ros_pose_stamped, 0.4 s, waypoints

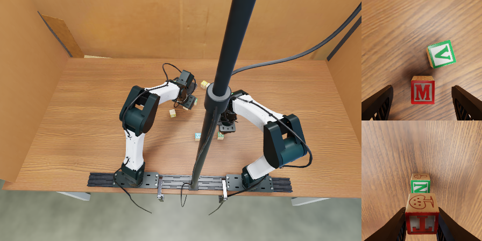R 231 -145 84, 1 -1 -100, 100 3 1, 29. L 405 31 49, 36 -20 -91, -48 -88 0, 66. Camera -196 30 930, 49 3 -87, 3 -100 -1
right_pose: {position: {x: 0.2315, y: -0.1448, z: 0.0845}, orientation: {x: 0.697, y: 0.717, z: 0.001, w: 0.007}}
right_gripper: {position: 0.0293}
left_pose: {position: {x: 0.4049, y: 0.0309, z: 0.0494}, orientation: {x: 0.947, y: -0.241, z: 0.204, w: 0.054}}
left_gripper: {position: 0.0658}

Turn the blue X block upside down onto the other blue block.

right_pose: {position: {x: 0.2299, y: -0.1423, z: 0.0636}, orientation: {x: 0.698, y: 0.716, z: -0.013, w: 0.000}}
right_gripper: {position: 0.0000}
left_pose: {position: {x: 0.4019, y: 0.0314, z: 0.0283}, orientation: {x: 0.948, y: -0.242, z: 0.199, w: 0.052}}
